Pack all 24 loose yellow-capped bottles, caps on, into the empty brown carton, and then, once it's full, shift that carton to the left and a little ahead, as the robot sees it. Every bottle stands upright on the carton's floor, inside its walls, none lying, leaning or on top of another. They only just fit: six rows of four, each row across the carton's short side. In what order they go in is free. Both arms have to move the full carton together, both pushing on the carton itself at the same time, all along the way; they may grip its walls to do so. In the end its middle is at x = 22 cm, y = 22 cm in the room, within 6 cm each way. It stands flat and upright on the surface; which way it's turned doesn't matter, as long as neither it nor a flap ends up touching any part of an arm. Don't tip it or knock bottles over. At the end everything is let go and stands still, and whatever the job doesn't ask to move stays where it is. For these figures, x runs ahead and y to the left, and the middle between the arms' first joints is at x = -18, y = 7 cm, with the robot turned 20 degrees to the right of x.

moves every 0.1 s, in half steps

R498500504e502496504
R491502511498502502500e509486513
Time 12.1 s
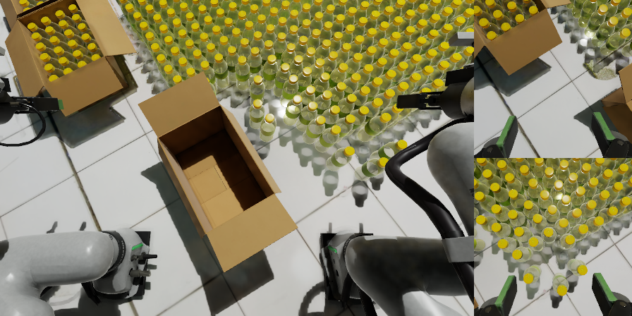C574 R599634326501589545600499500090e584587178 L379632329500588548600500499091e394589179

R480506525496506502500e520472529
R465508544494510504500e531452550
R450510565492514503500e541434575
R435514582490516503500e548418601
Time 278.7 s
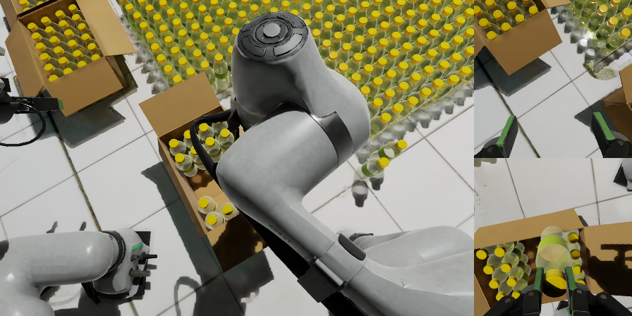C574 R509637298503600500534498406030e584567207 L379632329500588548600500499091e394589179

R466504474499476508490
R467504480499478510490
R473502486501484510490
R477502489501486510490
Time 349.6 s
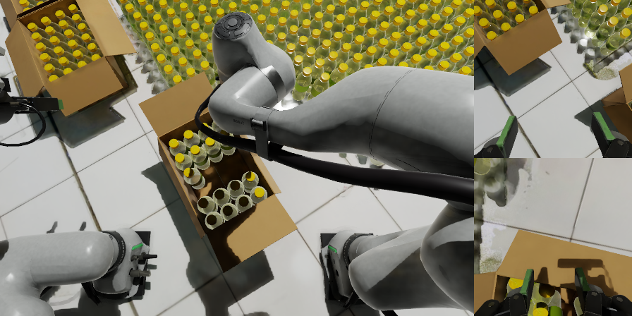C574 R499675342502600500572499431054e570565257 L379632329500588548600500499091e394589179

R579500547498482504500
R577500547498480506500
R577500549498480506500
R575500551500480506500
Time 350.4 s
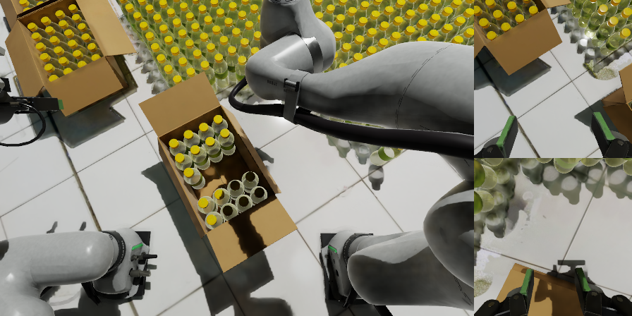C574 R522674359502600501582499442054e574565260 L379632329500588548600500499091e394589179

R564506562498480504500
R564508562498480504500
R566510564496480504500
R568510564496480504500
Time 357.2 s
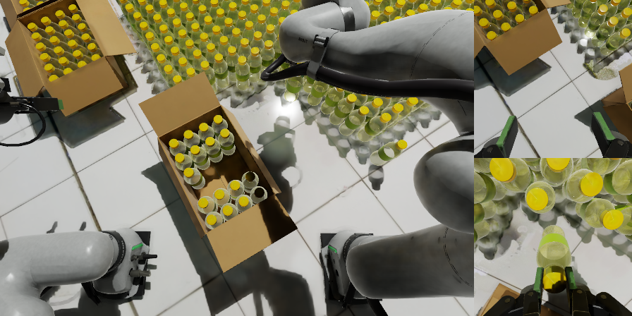C574 R542675376499600500591500458030e577568269 L379632329500588548600500499091e394589179

R430394399500526498490
R421384391500528498490
R417378391500528500490
R419374393500528500490
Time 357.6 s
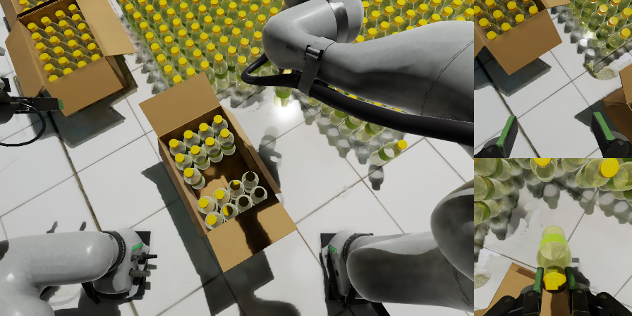C574 R529661363500600500586500448030e576564258 L379632329500588548600500499091e394589179

R420376399500528500490
R420376401500528500490
R418380401500530500490
R416380401500530500490
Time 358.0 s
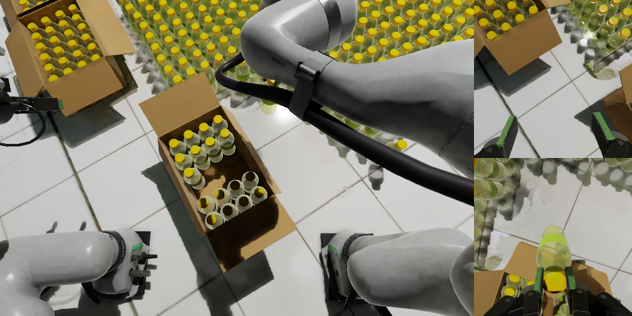C574 R516646349500600500579500439030e576562247 L379632329500588548600500499091e394589179

R425398411500528500490
R433412420500528500490
R439438426500528500490
R440458428498530500490
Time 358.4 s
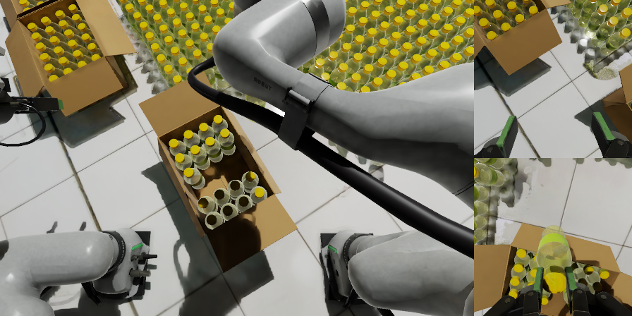C574 R505636338500600501571500430030e576562241 L379632329500588548600500499091e394589179

R438478428498530500490
R439490426498528500490
R457490445500522500490
R465494448500520500490
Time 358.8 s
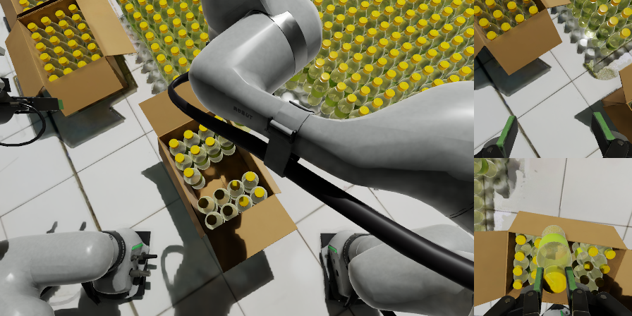C574 R496637329501600500564499423030e576562240 L379632329500588548600500499091e394589179

R471496454500520502490
R471498456500520502490
R476494464502516502490
R478494469502518502490
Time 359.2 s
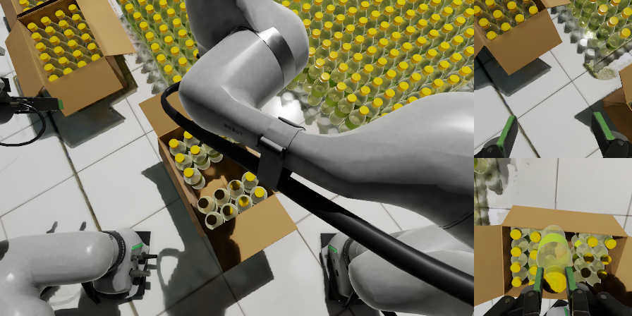C574 R493639324502600499559498419030e575562239 L379632329500588548600500499091e394589179

R480494475504518502490
R481494477504518504490
R485492483504516504490
R487492483504514504490
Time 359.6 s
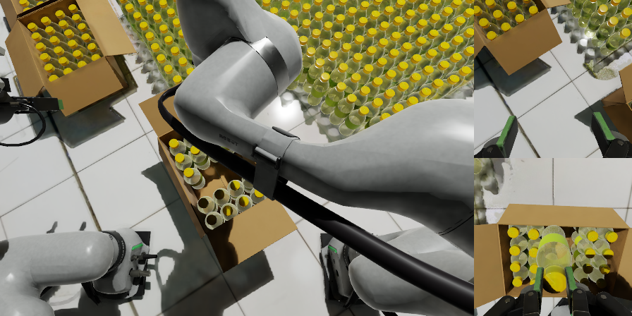C574 R491640321502600498554498416030e575562239 L379632329500588548600500499091e394589179

R487494485504512504490
R485496483504512504490
R485496483504512504490
R487494485504512504490
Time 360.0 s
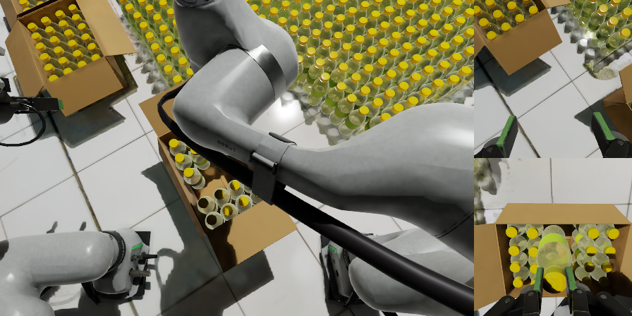C574 R490642320502600499551498414030e575562238 L379632329500588548600500499091e394589179

R489490489504510504490
R493488492504508504490
R492486494504506504490
R494484494502506504490
R494484494502506504490
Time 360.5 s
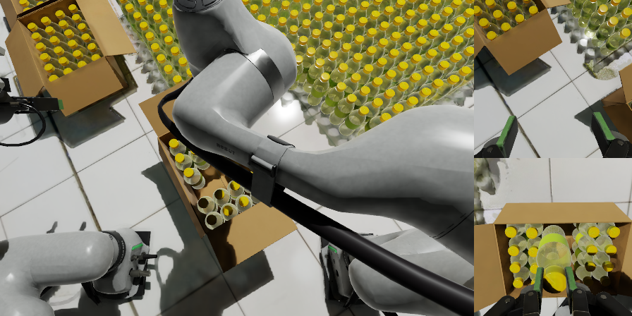C574 R489643319502600499550498413030e575562238 L379632329500588548600500499091e394589179

R494484494502506504490
R494484494504504504490
R496486496
R500492498
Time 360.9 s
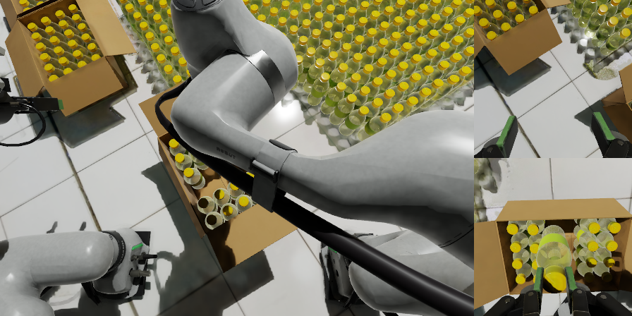C574 R488640319500600500548500413030e575562237 L379632329500588548600500499091e394589179

hold
R504502502
R502504502
hold
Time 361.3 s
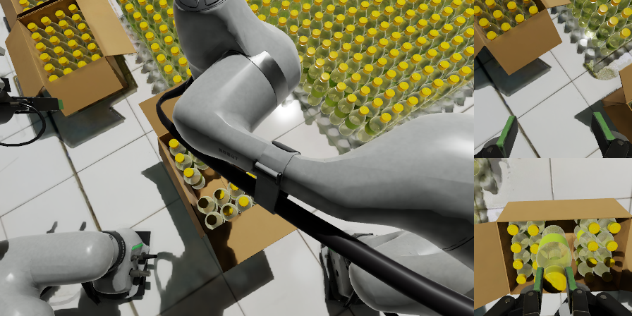C574 R489640319500600500548500412030e576562236 L379632329500588548600500499091e394589179

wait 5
R500514502
R498526502
R500548502
R500564502
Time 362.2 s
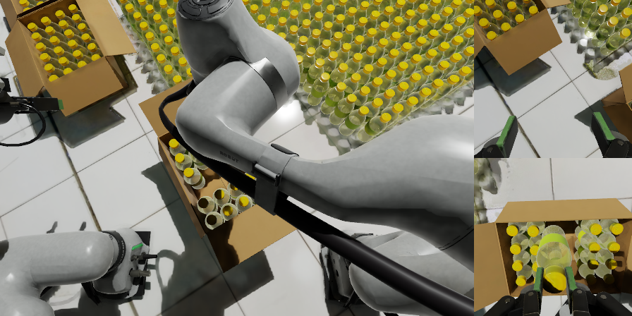C574 R489644319499600501548501412030e575562237 L379632329500588548600500499091e394589179

R502580502
R506592504
R506598504
R508600504
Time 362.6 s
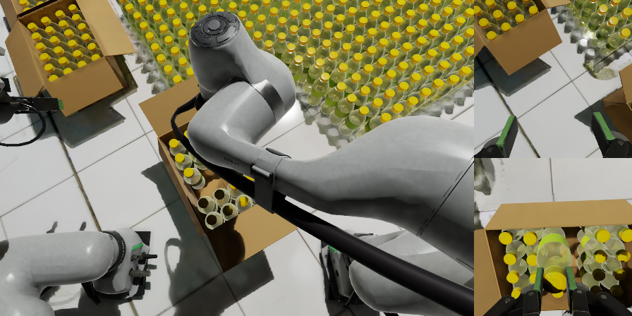C574 R489657319499600500547501412030e574562239 L379632329500588548600500499091e394589179

R506600504
R504598502
R502598502
R500596502
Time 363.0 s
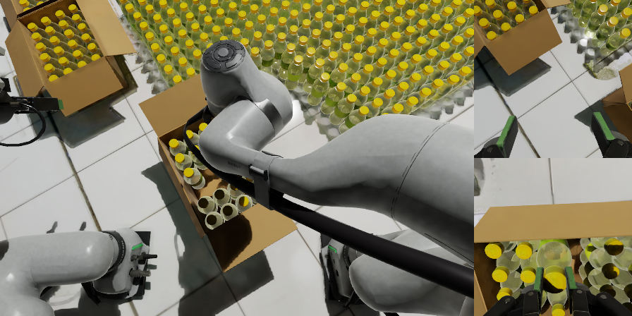C574 R490671319498600499547500412030e573562243 L379632329500588548600500499091e394589179

R498570502
R498564502
R496556504
R496550502
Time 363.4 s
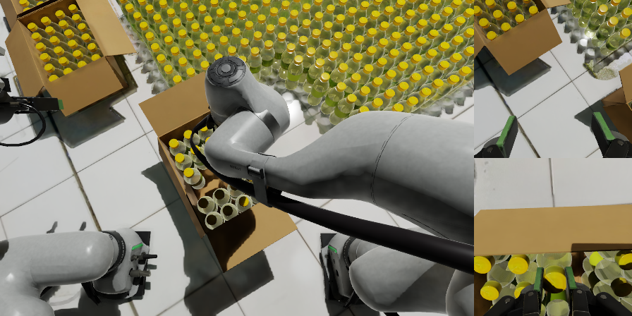C574 R490681319498600499548500412030e571563247 L379632329500588548600500499091e394589179

R496546502
R496542500
R496536500
R498528500
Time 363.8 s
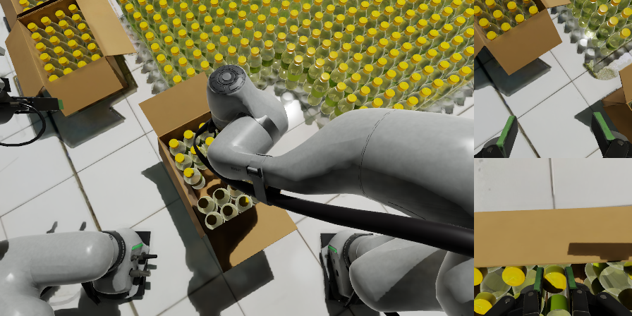C574 R490686319498600499548500412030e569564250 L379632329500588548600500499091e394589179

R498524500
R498522500
R498522502
R496522500
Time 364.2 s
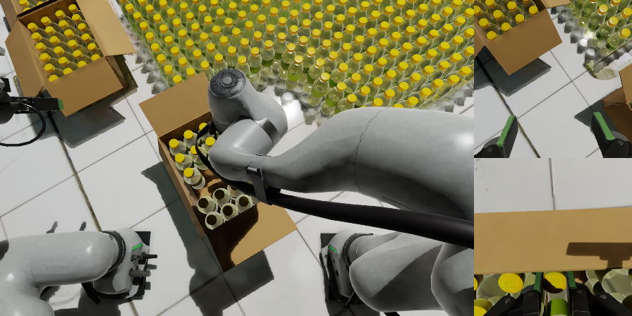C574 R490689319498600499548500412030e569564252 L379632329500588548600500499091e394589179

R496522500
R496516500
R496510500
R496506502
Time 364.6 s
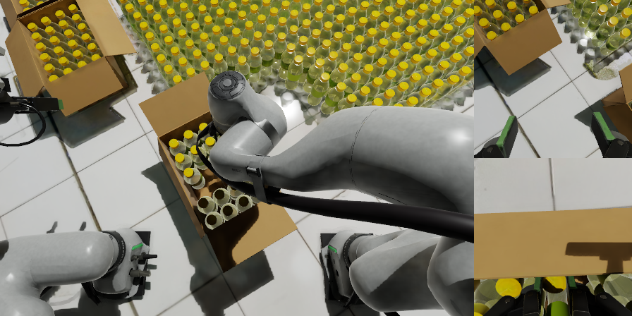C574 R490691319498600499548500412030e568565253 L379632329500588548600500499091e394589179

R498506502
R498506502
R498506502
R498506502
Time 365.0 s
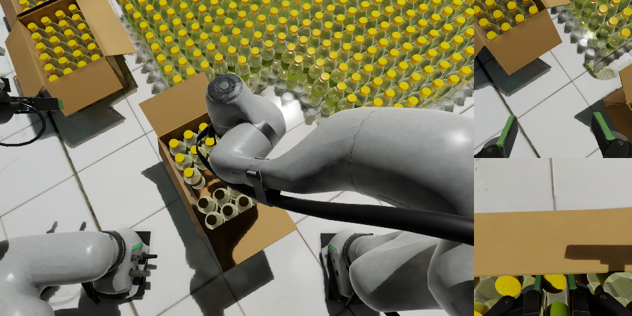C574 R490691319500600501548501412030e568565253 L379632329500588548600500499091e394589179

R500506502
R500506502
R500506502
R500506502498500500514
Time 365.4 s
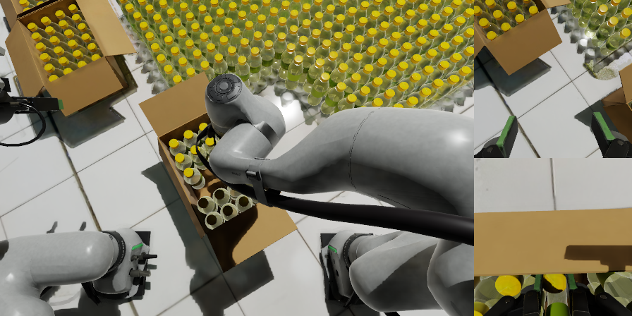C574 R490691319500600501548501412030e568565253 L379632329500588548600500499091e394589179

R500506502498500500508
R500506502498500500508
R500504502
hold
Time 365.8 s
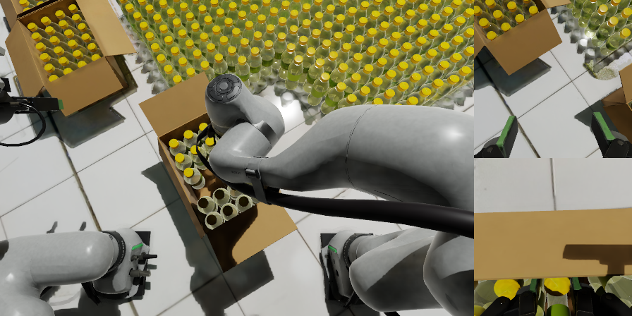C574 R490692320500600500548500412038e568565254 L379632329500588548600500499091e394589179

R502494500
R502494500
R502494498
R502494498
R502496496
R502496496
R502478496
R500460496
R500428496
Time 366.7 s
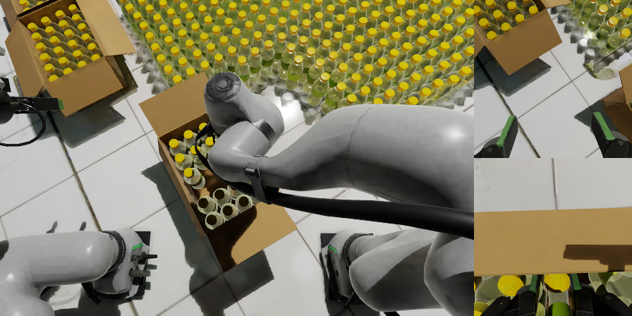C574 R489690320500600500548500412038e568565253 L379632329500588548600500499091e394589179

R500402496
R513404513498494500500
R528418528498488500500
R547452547496482500522
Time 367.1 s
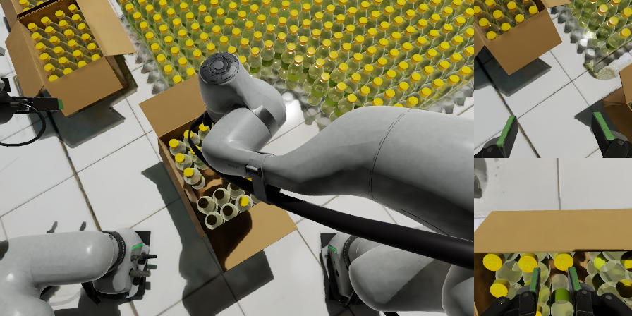C574 R490677323500600502550502414039e571563248 L379632329500588548600500499091e394589179

R558478560494480500522
R562496566494480502520
R560502568494478502510
R556504570494478502500
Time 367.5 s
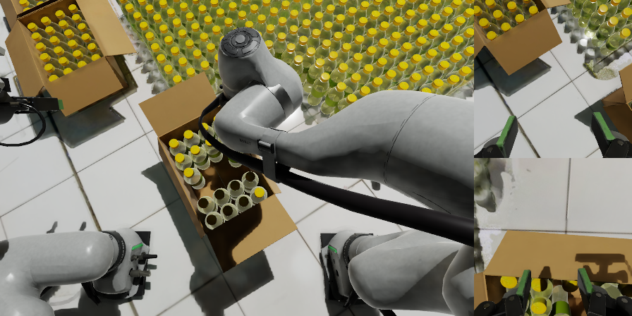C574 R500674334500600503558502418060e572563249 L379632329500588548600500499091e394589179

R552506571494478502500
R549508573494478500500
R551510573494476500500
R553510576494476498500
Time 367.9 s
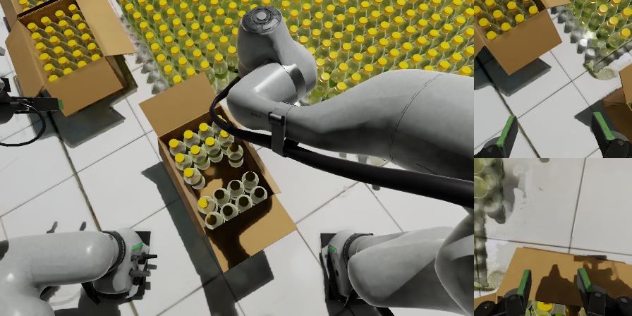C574 R508674345499600502565502424059e573564253 L379632329500588548600500499091e394589179

R553510578494476498500
R555510578494476498500
R553510578494476498500
R555510580494476498500
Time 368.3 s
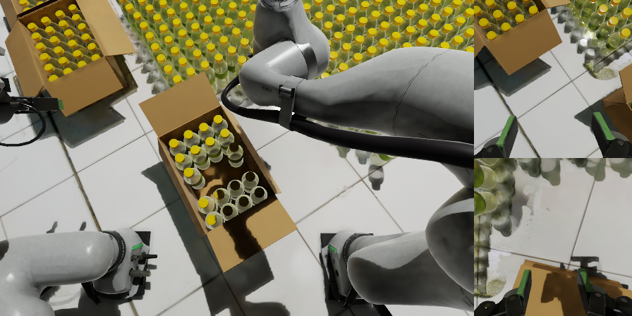C574 R516674357499600502573502431059e573565259 L379632329500588548600500499091e394589179

R555510580494476498500
R555510580494476498500
R553512580496476498500
R553512580496476498500
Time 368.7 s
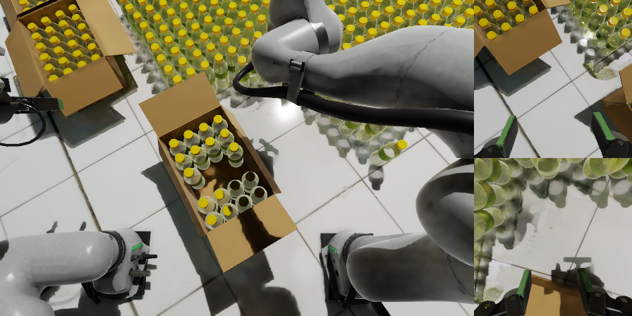C574 R525674369499600502579502439059e574567266 L379632329500588548600500499091e394589179

R553514580496476498500
R555514580494476498500
R555516582494476498500
R555520582494476498500
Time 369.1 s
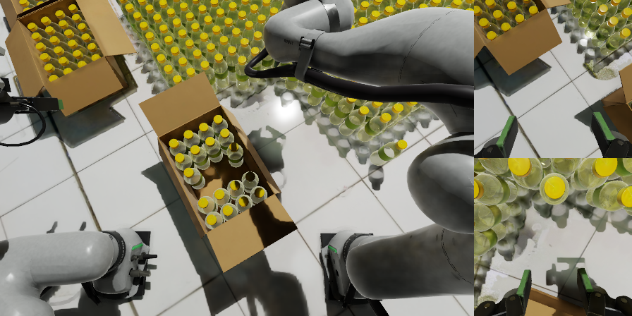C574 R533674380499600502585502447059e575570273 L379632329500588548600500499091e394589179

R555522582494476498500
R549526577494476498500
R544528569496478498500
R536528558496482498500
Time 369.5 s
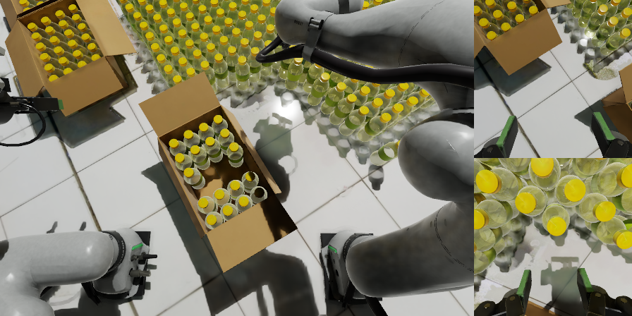C574 R541676391499600502589502455059e576574280 L379632329500588548600500499091e394589179

R522524539496486498500
R518522531496486498500
R516520525496484498500
R517520523496484498500
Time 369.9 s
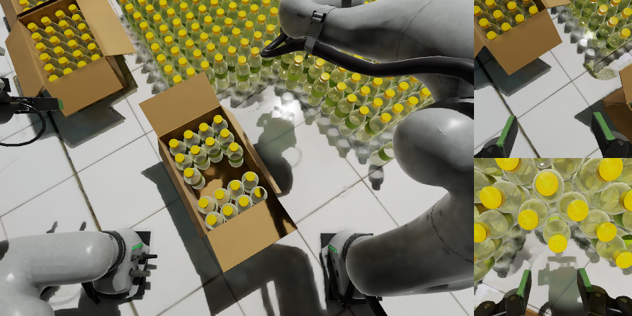C574 R544677396499600502591502459059e577577284 L379632329500588548600500499091e394589179

R517520519494486498500
R515522517494488498500
R513524515496490498500
R513524515496490498500
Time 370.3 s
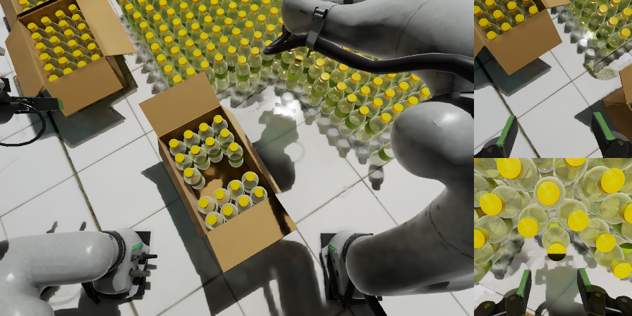C574 R545678398499600501593502463059e577578286 L379632329500588548600500499091e394589179

R513526515496490496500
R513524513496490496500
R509520509496492498500
R506516504496494498500
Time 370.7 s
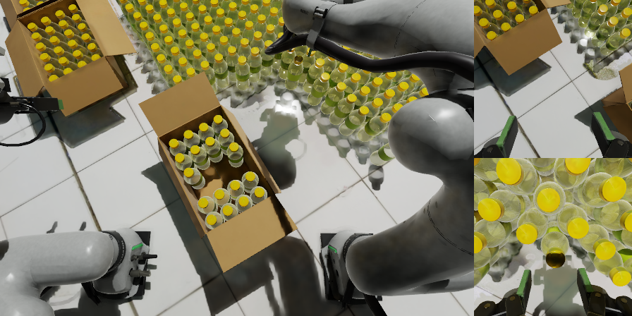C574 R547680400499600501594501465059e577579288 L379632329500588548600500499091e394589179

R506514502496494498500
R504512500496496498500
R504514498496496498500
R504512500
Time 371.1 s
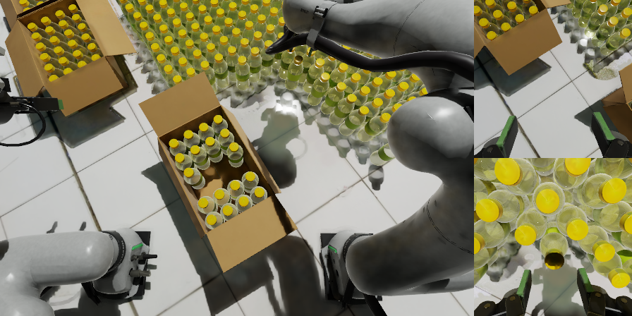C574 R547681400499600500594501466059e577580289 L379632329500588548600500499091e394589179

R502510500
R498504500
hold
R496498500
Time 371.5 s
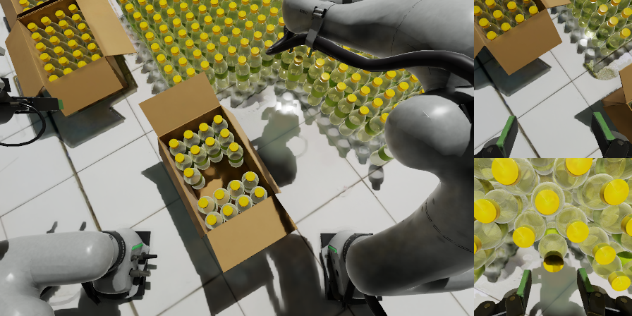C574 R547682400500600499594500467059e577581289 L379632329500588548600500499091e394589179

hold
hold
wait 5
R500514500
R500530502
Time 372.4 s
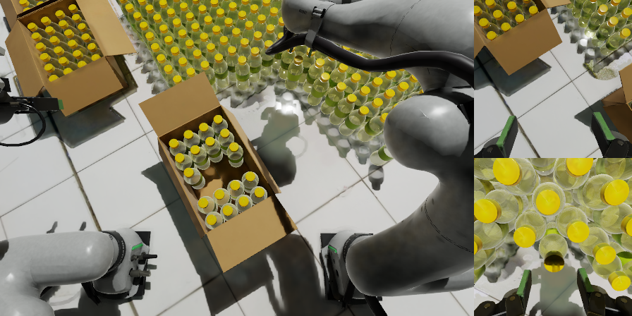C574 R547682400500600499594500467059e577581290 L379632329500588548600500499091e394589179

R500540502
R500544504
R500542506
R497538508
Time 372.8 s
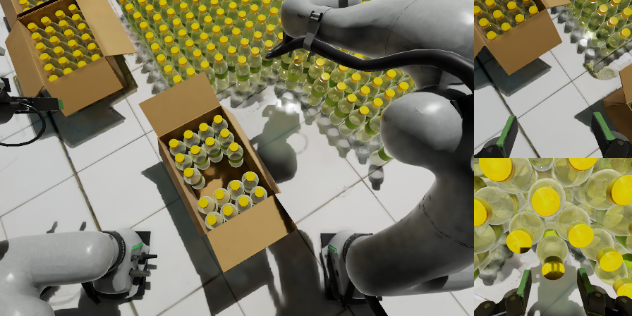C574 R547687400500600497594499467059e577583292 L379632329500588548600500499091e394589179

R498532506
R498530506
R500526504
R500524502
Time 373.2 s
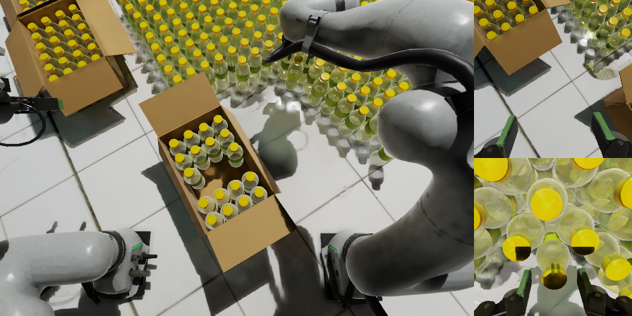C574 R547691400500600497594499467059e577584293 L379632329500588548600500499091e394589179

R500518502
R500514502
R498510502506500500460
R498508502506500500460
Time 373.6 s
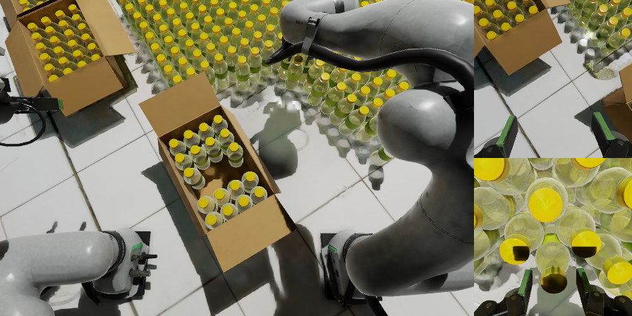C574 R547692400500600497594499467053e577584293 L379632329500588548600500499091e394589179

R498506502506500500460
R500506502506500500460
R500504500504500500461
R500502498502502500470
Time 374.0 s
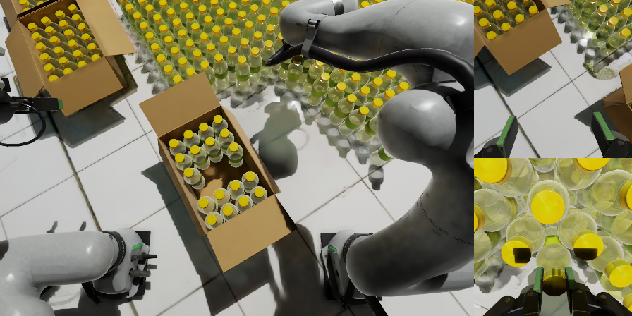C574 R547693400500600499595500467030e577584293 L379632329500588548600500499091e394589179

R500502496502502500470
R500502498502502500470
hold
hold
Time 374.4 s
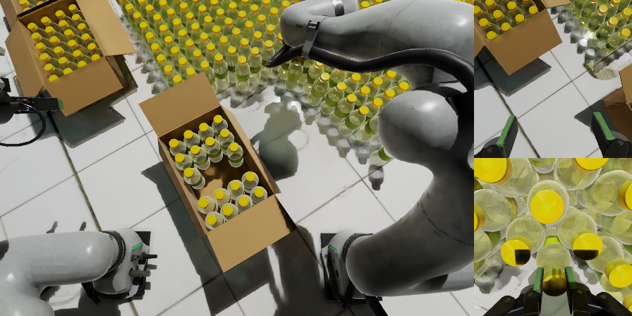C574 R547693400500600500594500467030e577583292 L379632329500588548600500499091e394589179

hold
hold
R499484492
R497466484
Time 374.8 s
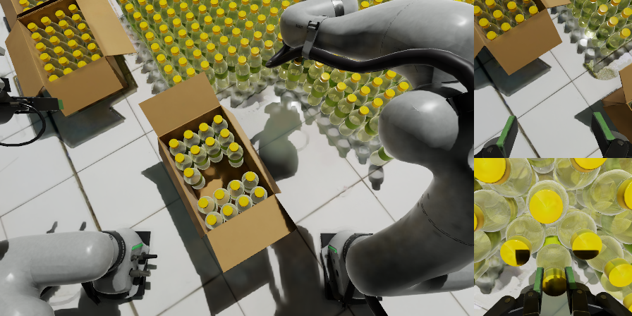C574 R547693400500600500594500466030e576583292 L379632329500588548600500499091e394589179

R486438469498504500490
R475412456500510500490
R454380435500514500490
R439362414498516500490
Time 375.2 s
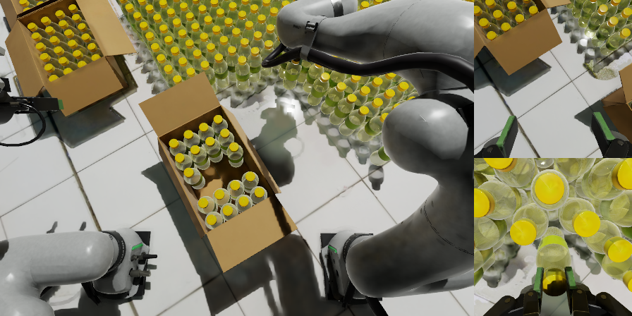C574 R543685396501600501593500462030e576579287 L379632329500588548600500499091e394589179

R451386425496512502490
R443390414496512502490
R440394406496514504490
R426390395496516504490
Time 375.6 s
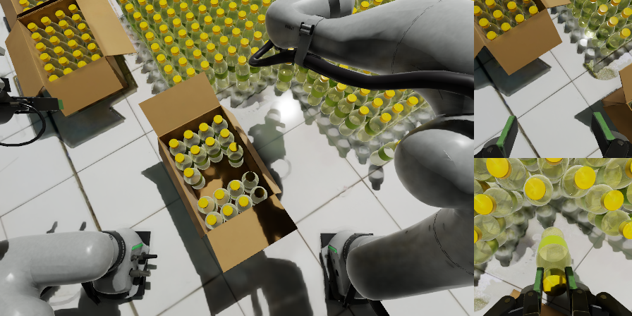C574 R534672386501600502590500456030e574572277 L379632329500588548600500499091e394589179

R417380387496518504490
R439402412496512502490
R441400412496512502490
R439398412496514504490
